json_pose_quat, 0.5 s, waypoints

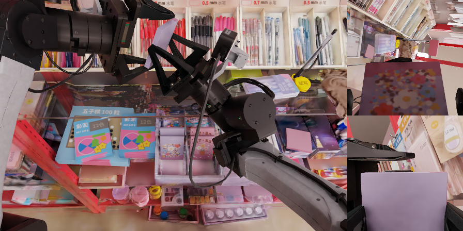R 341 15 447, 48 68 55, 88 -38 -30, 71. L 346 30 454, 37 -85 -39, 16 -35 92, 97. Camera 5 8 712, 57 -2 -82, -2 -100 1
{"right": {"position": [0.341, 0.015, 0.447], "rotation": [0.539, -0.455, -0.139, -0.695], "gripper": 0.071}, "left": {"position": [0.346, 0.030, 0.454], "rotation": [0.543, 0.815, 0.171, 0.111], "gripper": 0.097}}

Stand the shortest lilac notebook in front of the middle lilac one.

{"right": {"position": [0.338, 0.015, 0.432], "rotation": [0.556, -0.506, -0.129, -0.646], "gripper": 0.065}, "left": {"position": [0.320, 0.075, 0.464], "rotation": [0.589, 0.780, 0.135, 0.162], "gripper": 0.098}}
